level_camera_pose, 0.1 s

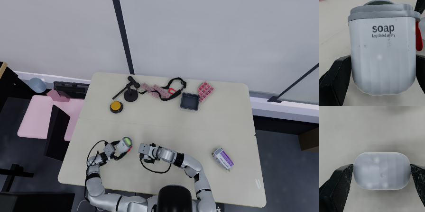R -68 1057 191, -53 84 11, 24 2 97, 67. L -200 1037 224, 76 38 53, 57 -2 -82, 67. Camera 1116, 0 91 42, 100 0 0
R483764298447584511524502597067 L450759306576538553557498418067

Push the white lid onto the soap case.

R490757297437577510519503598026 L450759306576538553557498418026
